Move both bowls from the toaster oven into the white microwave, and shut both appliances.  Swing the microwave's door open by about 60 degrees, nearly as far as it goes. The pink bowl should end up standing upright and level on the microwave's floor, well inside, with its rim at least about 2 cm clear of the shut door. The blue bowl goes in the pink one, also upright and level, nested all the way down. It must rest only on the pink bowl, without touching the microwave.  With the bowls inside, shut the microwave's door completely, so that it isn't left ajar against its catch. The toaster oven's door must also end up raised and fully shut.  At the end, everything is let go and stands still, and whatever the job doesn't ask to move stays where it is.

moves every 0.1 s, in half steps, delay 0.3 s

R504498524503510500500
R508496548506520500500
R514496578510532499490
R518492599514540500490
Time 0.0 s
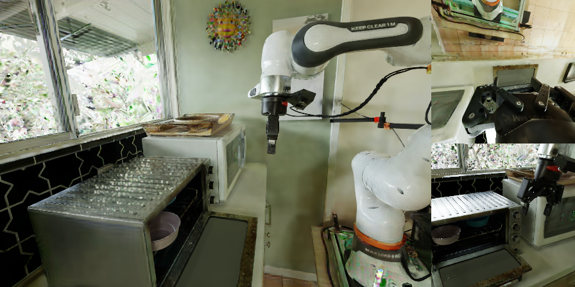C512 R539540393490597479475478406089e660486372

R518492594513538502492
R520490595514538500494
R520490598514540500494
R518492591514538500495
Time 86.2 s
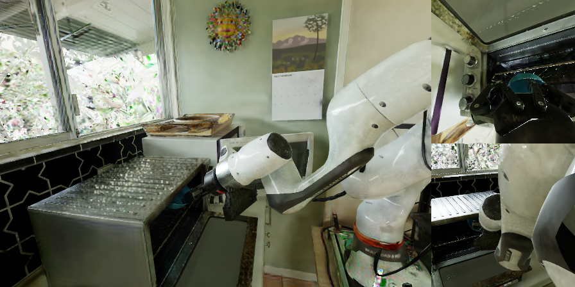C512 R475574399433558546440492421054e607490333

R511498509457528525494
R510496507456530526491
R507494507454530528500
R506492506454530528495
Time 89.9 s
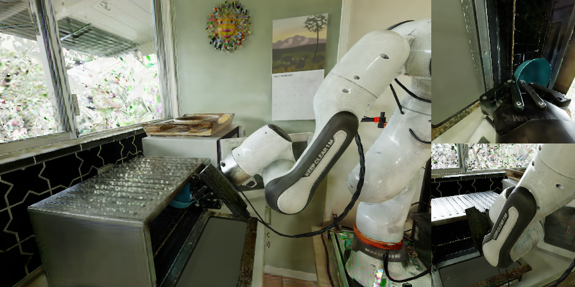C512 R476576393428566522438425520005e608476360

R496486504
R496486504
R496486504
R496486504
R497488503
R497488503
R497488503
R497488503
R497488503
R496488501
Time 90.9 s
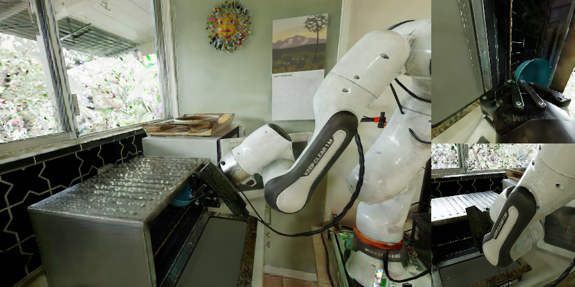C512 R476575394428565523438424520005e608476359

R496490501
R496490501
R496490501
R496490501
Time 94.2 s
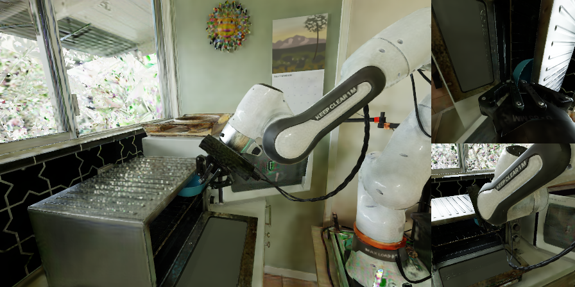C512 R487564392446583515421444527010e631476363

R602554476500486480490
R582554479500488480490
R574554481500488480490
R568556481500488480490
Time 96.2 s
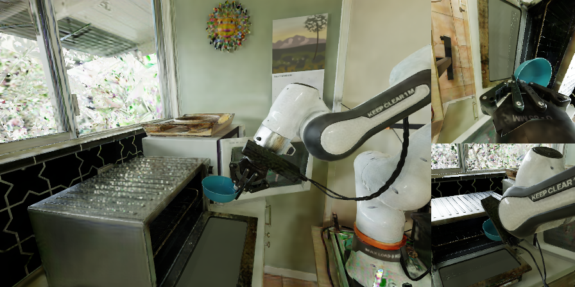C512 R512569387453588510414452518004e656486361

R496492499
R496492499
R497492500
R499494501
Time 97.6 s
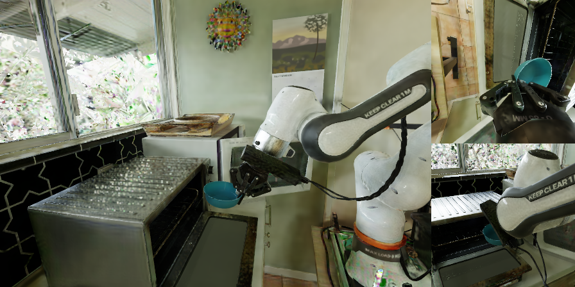C512 R514573387458590509411457518004e653484361

R494550500497500483496
R496538501499498487496
R496532501500498492496
R496528504
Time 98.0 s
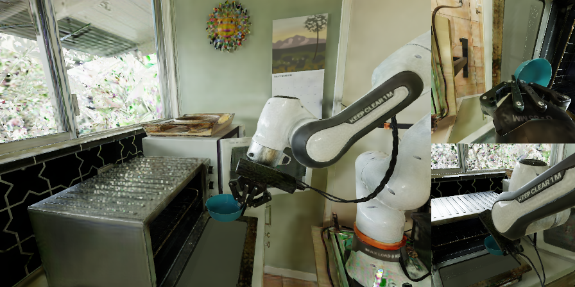C512 R515582386469595506407468520004e646481362

R494526506
R493526507
R493522507
R491522508
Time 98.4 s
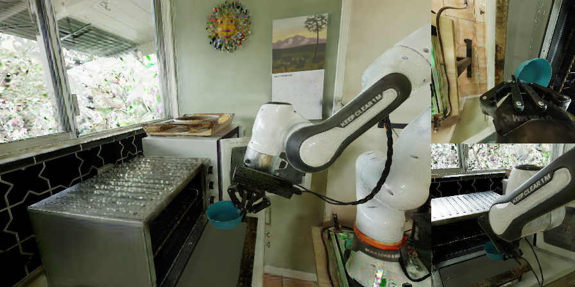C512 R516586385474596505406473520004e641479363

R493522507
R494520508
R494516508
R496512510
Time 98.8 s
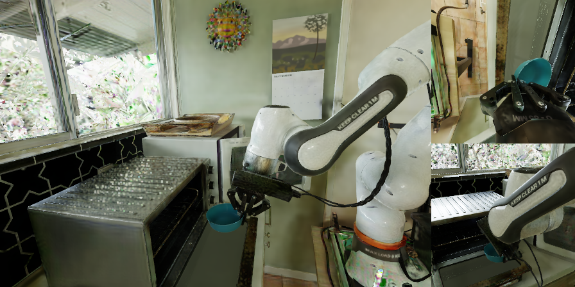C512 R516589385475597505406474520004e639478363

R497510508
R497510508
R497510508
R498510507
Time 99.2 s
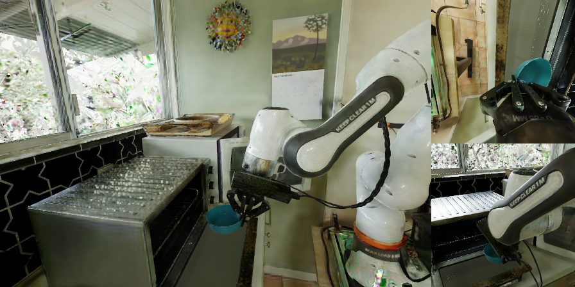C512 R515590385475597505405474520004e637477364

R500508506
R501504504
R501500504501500499514
R500498503501500499506
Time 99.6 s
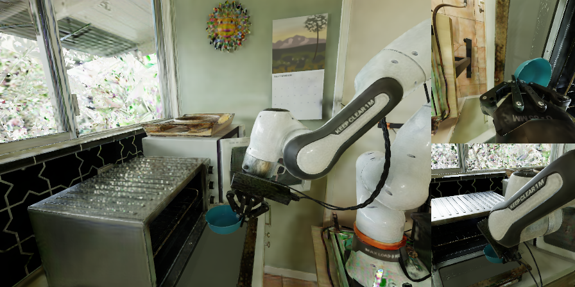C512 R515590386474596505406473520004e637477364

R500498503500500500505
hold
hold
hold
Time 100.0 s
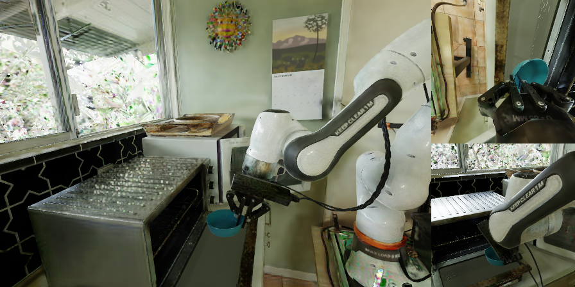C512 R515591386474596506406473520012e636477364

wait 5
R500498500500500500508
R500498500500500500508
R500498497500500500506
hold
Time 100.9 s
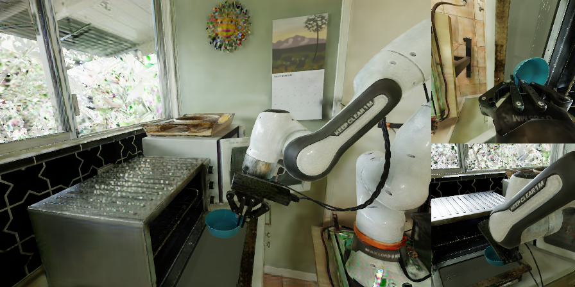C512 R515591386474596506406473520010e636477364

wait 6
R501500499500500500506
R501500499500500500506
R501500499501500504505
R500498500501500507500
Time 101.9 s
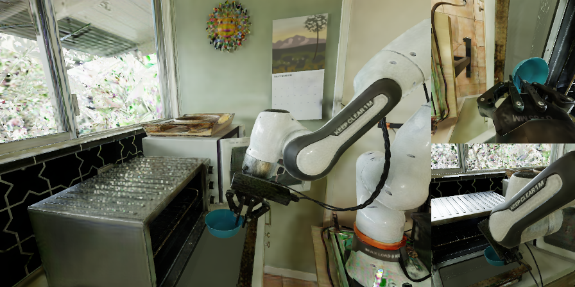C512 R515591386473596506406473520018e636477364

R501498501503500511500
R503500506504500516500
R506502506503500517500
R508502506501502516500
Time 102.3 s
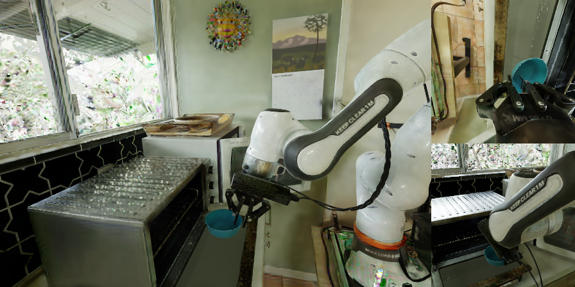C512 R514590386472596506406472519024e637477364

R508504503500502511500e521508490
R507502504500502508500
R506502503500502506476
R504504504499500504476
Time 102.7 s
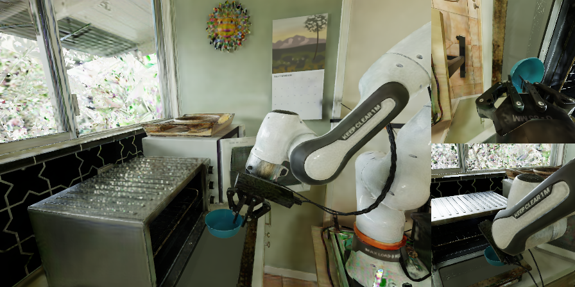C512 R514590387466594508408465518024e639478364

R504506504499500504479
R504506504500500503489
R503504503
hold
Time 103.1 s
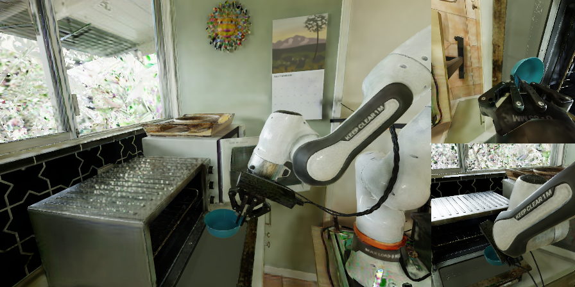C512 R514589387464593508409463519008e640478363

hold
hold
hold
hold
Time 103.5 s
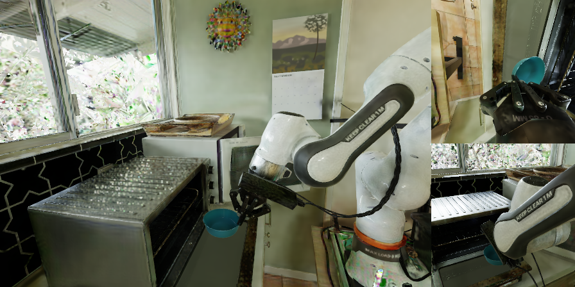C512 R514590387463593508409462519003e641479363

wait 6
R499476499
R499452499
R493416498501500507497
R483384497503500517497
R482380498504500518497
R486390497504500518497
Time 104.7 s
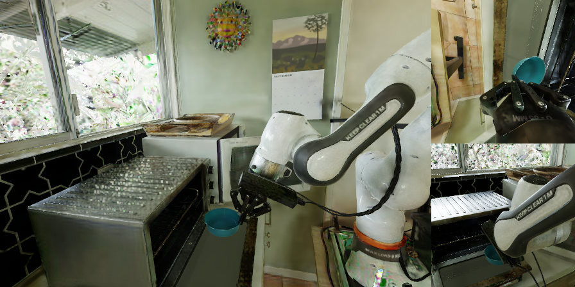C512 R515588387464593508409463519003e643480362

R493422496501500513497
R497450497501500507497
R499470496
R499480496
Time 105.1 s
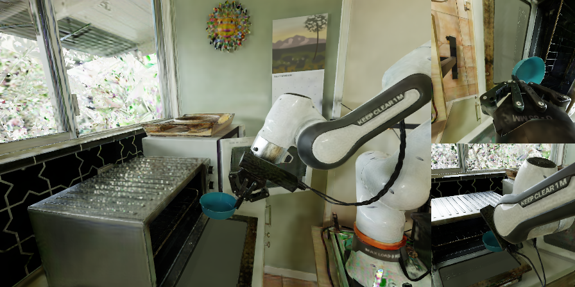C512 R512575387456589510413455518003e651484358

R499484496
R499486496
R497486494
R497488494
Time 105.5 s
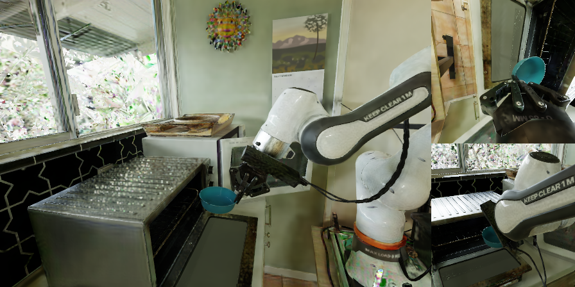C512 R512572387454588511414453518003e654486357

R497492494
R499496496
hold
hold
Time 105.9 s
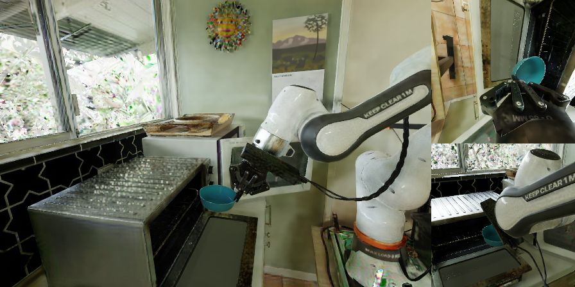C512 R512570387454588510414453518003e654486358

hold
hold
hold
R505474511500498500497
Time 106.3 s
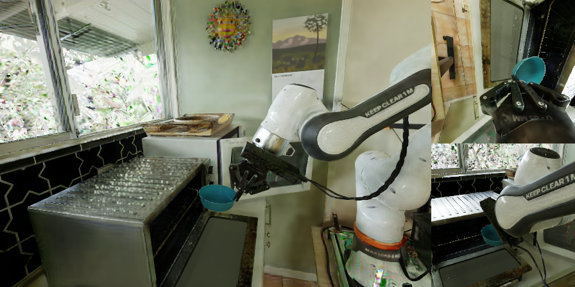C512 R512570387454588510414453518003e655486358

R511446526
R518404544499494501497
R523374558500490503497
R527356568503488503497
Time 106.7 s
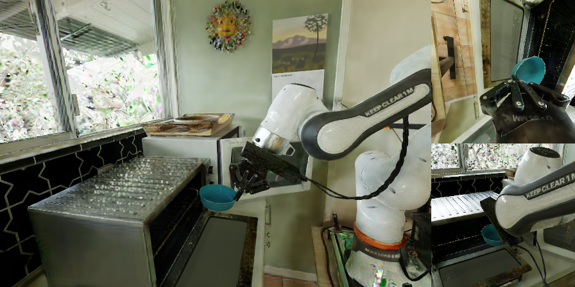C512 R512569388455589510413453519003e655486358

R530350574504488504497
R531356581506488503497
R533364585504488501497
R535384602503488500497
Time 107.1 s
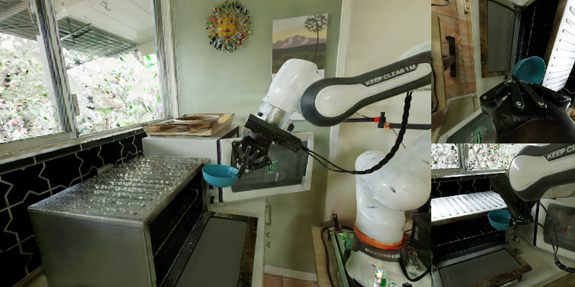C512 R515551395453588507413453517003e661490359

R539400615503488500497
R535432614503488500497e473480501
R529456605503490500497e470478504
R521474597504490499497
